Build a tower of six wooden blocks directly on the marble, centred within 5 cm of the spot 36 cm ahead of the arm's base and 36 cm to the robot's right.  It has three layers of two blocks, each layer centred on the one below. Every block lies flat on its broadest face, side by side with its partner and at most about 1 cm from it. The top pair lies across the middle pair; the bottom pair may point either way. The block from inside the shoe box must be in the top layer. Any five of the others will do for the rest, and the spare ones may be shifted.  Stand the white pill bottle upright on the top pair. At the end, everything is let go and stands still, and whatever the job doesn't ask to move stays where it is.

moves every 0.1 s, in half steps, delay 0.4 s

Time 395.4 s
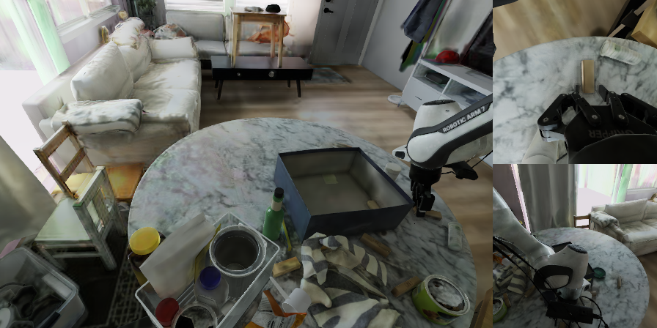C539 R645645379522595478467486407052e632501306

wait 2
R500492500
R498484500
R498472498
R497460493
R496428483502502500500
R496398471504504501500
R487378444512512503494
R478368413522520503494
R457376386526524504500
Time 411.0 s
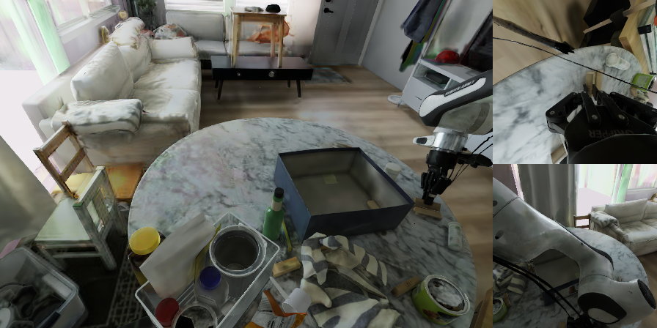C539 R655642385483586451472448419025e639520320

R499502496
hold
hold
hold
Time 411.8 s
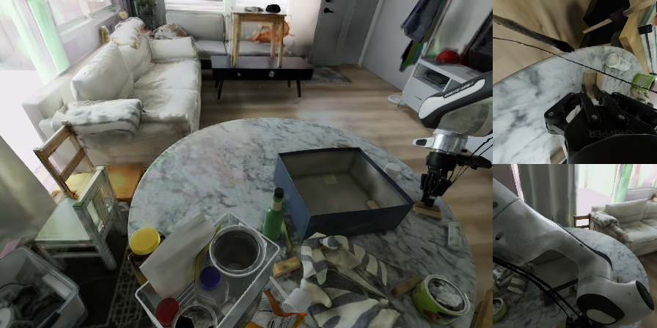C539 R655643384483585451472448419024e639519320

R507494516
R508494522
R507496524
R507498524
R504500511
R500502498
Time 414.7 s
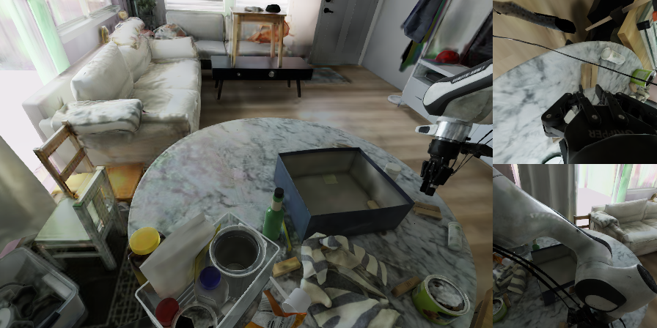C539 R650630392484590460470457415044e637512315

R454454592529510482500
R461468586526508483500
R463482586524508483500
R463490588524508483500
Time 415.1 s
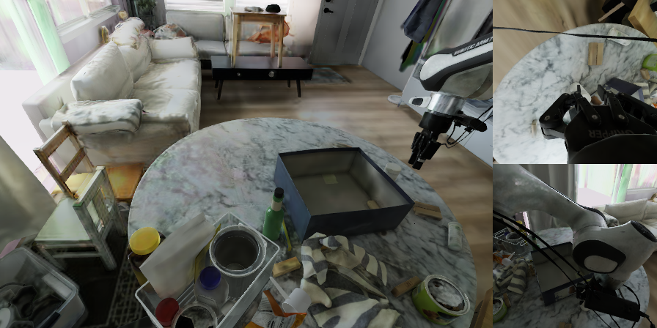C539 R641618405488596476465473410045e633507311

R462494590526508483500
R461508596527510481500
R461522598527510481500
R462532600527510479500
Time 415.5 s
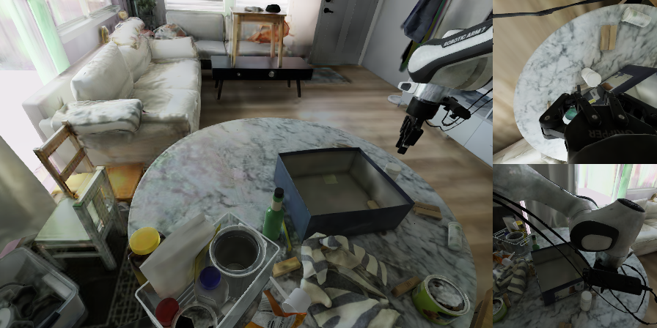C539 R633612417494599491461490409045e629506309

R464546601527510479500
R464556601527510479500
R466560599527508479500
R469566598525508479500
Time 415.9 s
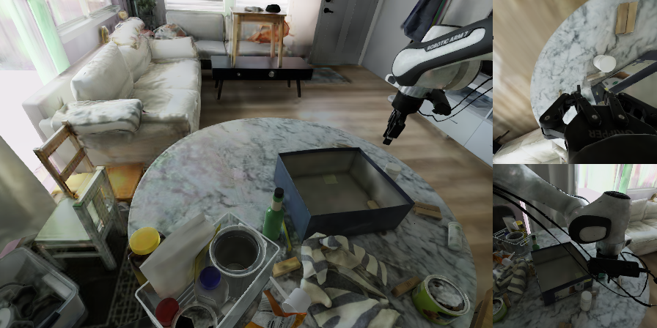C539 R624611429501600508457507410045e624508310

R471570598525508479500
R473572598525508479500
R481560580520508484500
R484560572517506485500
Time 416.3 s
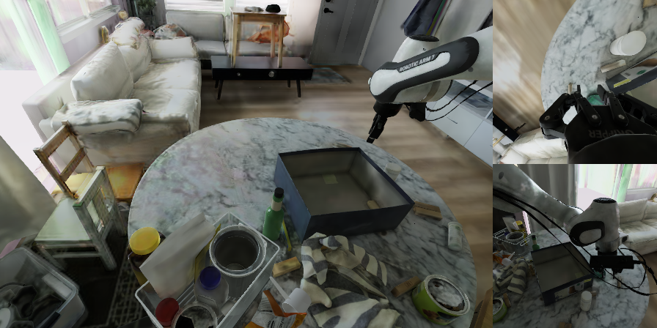C539 R618617440508597522455523414045e618515314

R490554567515506487500
R492550564515506487500
R494548558513504486500
R491544549511504488500
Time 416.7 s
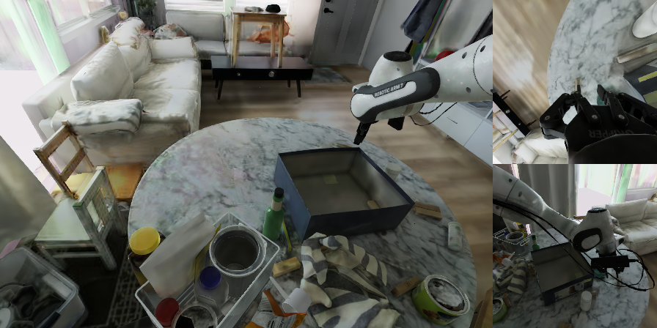C539 R613625450515594531455535418045e613525318

R493540543508504490500
R496536538508502491500
R499532535506502491500
R502532531506502491500
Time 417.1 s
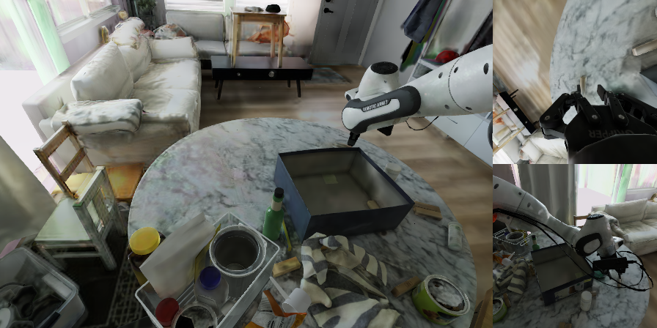C539 R612630455519591536455541421045e611532321

R500530529506502493500
R501530523504502493500
R502530519503502495500
R503524515503502495500
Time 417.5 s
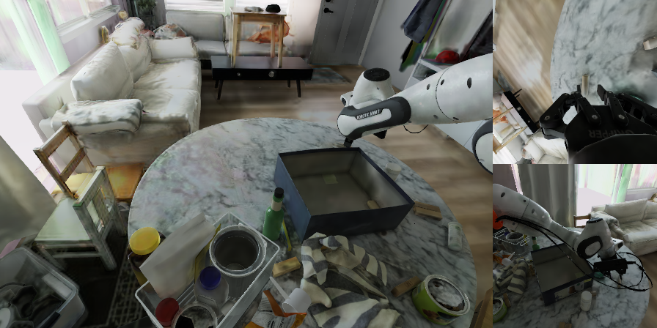C539 R612633458521590538455544422045e610537322

R501520515
R501518513
R499516512
R499516512
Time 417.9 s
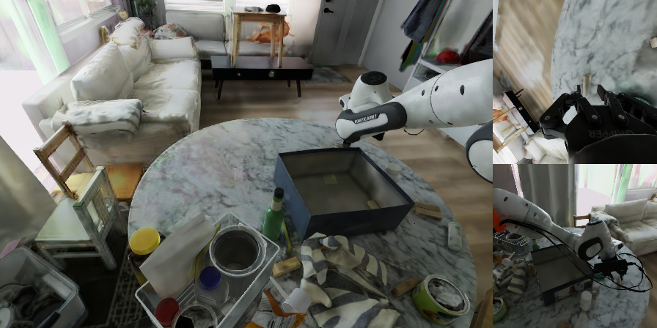C539 R612635459522589540455545423045e610539323

R500516510
R498512508
R499506506
hold
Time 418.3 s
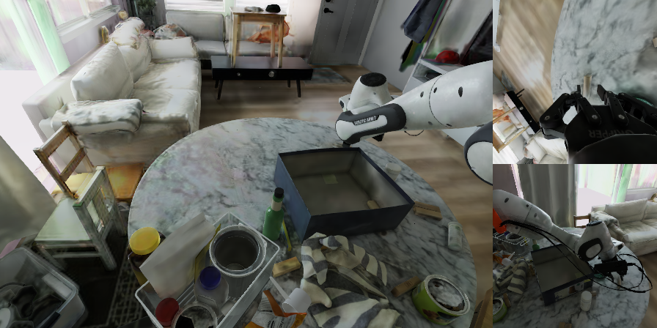C539 R612636460522589540455546423045e610540323

R500494500
R503494497
R503496495
R501498494
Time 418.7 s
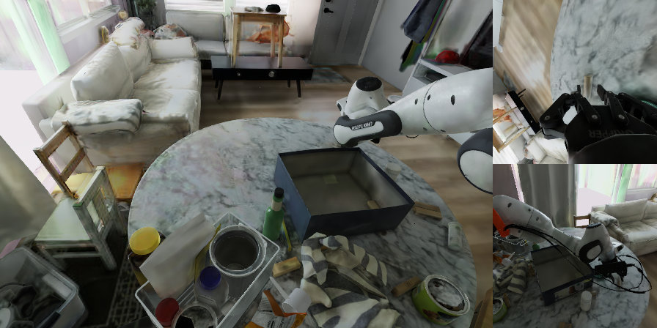C539 R612638462524588541456548424045e610544324

R501500494
R501498494
R501498496
R501498496
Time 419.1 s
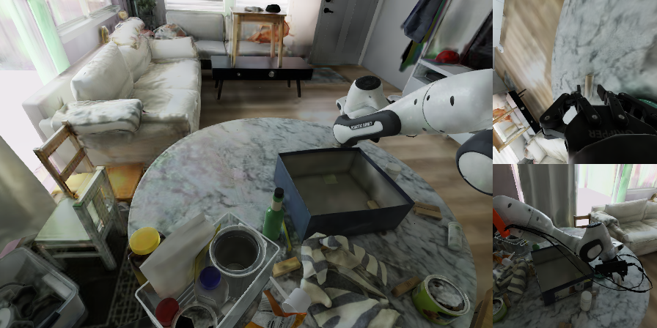C539 R612638462524588541456548424045e610544324

R501498496
R501498496
R501498496
R501498496
R501500496
R499502496
R499502496
R497502495
R497502497
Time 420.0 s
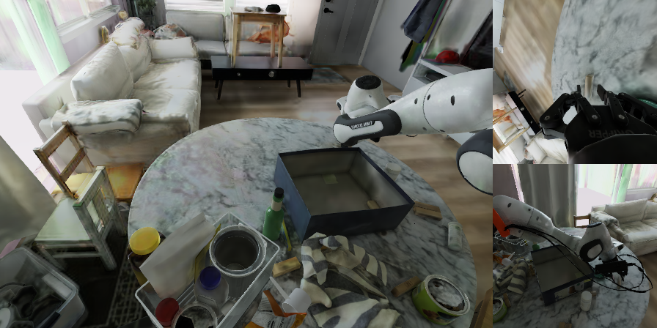C539 R612637462524588541455547424045e610544324

hold
hold
hold
hold
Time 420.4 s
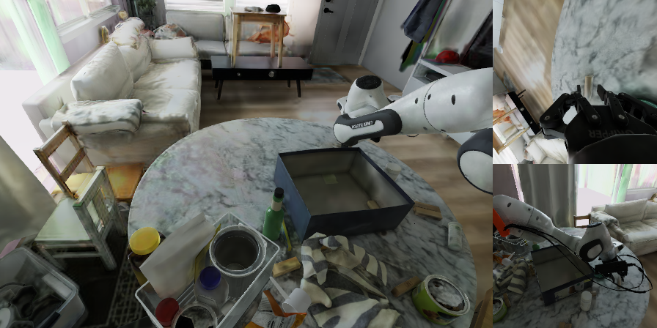C539 R612637461524588540455547424045e610544324

hold
R503508507
R504516509500502500500
R504520511
R505524513
R502526517
R502528521500502498500
R499524522
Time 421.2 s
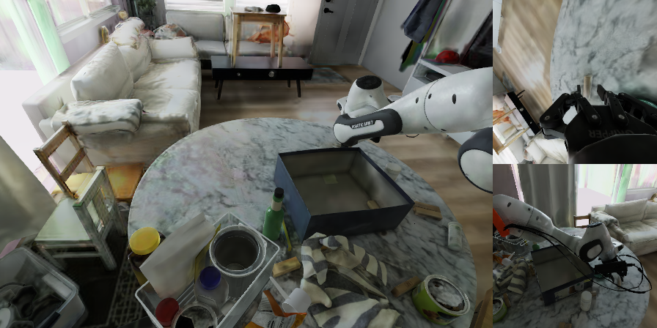C539 R612638461524589539455546424045e611544324

R499524522
R500526520
R498522518
R496518518
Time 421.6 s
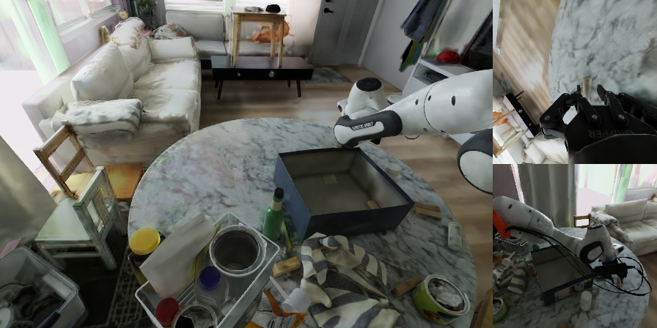C539 R613640460524589538454545423045e611545324

R496514518
R496510518
R496510518
R496510518
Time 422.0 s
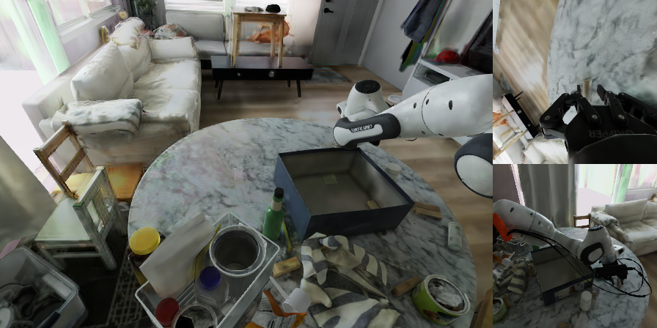C539 R614642461524589538455545423045e612547325

R494508517
R492502517
R493500513
R494502507
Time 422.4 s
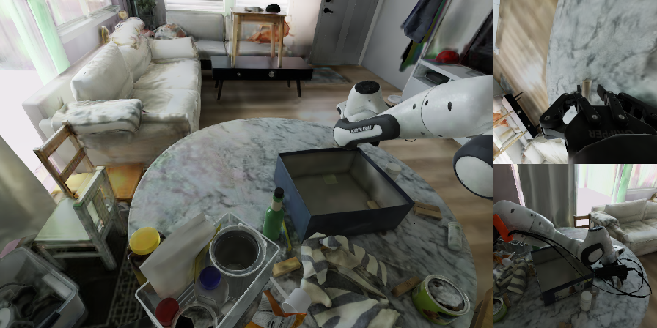C539 R614643461525589538454545423045e612548325

R495502503
R496502501
hold
hold
